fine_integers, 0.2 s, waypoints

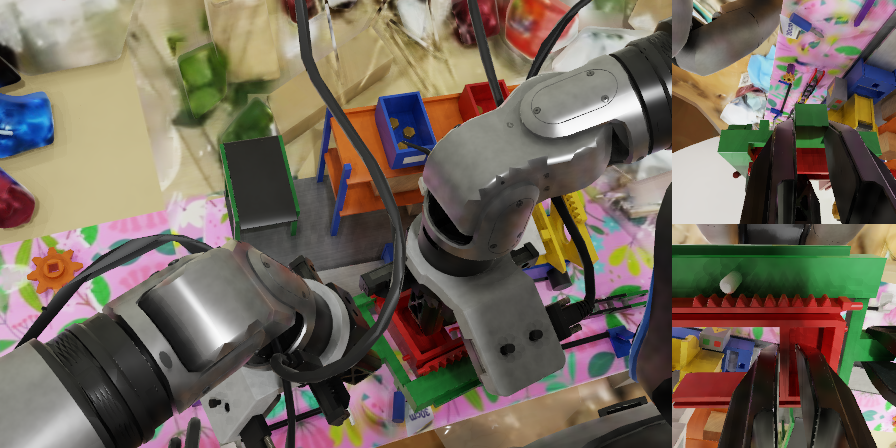R 166 22 190, -15 -2 -99, -18 98 1, 9. L 158 78 177, -4 -51 -86, 97 18 -15, 16. Camera 20 194 715, 40 -21 -89, -28 -95 10
16608,2225,19030,2731,-29745,39,916,15836,7803,17743,17285,21616,-6340,1582

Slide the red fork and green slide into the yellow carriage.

16683,2470,19092,2602,-29792,82,700,15770,7831,17711,17284,21614,-6395,72
